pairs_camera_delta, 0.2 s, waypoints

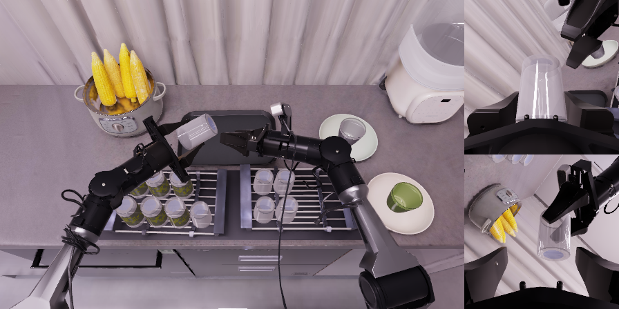R 2 -41 664, -93 -19 32, -35 14 -93, 83. L -95 -47 673, 69 -53 50, 49 84 23, 56. Camera 859, -1 -51 -86

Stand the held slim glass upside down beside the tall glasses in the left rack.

R: position x=-3 y=-6 z=-16 rotation rx=-0.2 ry=-3.2 rz=+1.5 grip=+1 | L: position x=+7 y=+2 z=+4 rotation rx=-3.5 ry=+4.8 rz=-0.4 grip=-13
